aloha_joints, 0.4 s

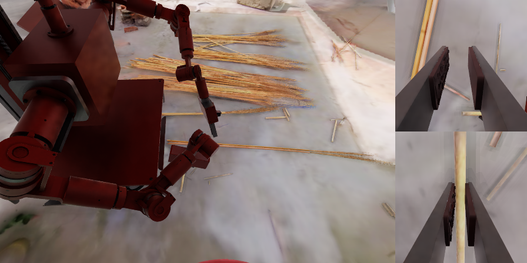R joints 146 -92 -145 -56 54 99 -34, 315 -103 31, -19 11 -98, 97 -15 -20, 9. L joints -161 -90 -148 -75 -55 35 -111, 460 33 126, 24 -36 -90, 14 -91 40, 17. Camera 352 -623 951, 3 63 -78, 100 -5 0
[-2.809, -1.567, -2.588, -1.311, -0.968, 0.606, -1.933, 0.18, 2.540, -1.610, -2.526, -0.981, 0.936, 1.725, -0.600, 0.09]

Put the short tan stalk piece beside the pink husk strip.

[-2.807, -1.572, -2.586, -1.312, -0.958, 0.607, -1.943, 0.18, 2.526, -1.645, -2.517, -0.920, 0.901, 1.696, -0.632, 0.25]
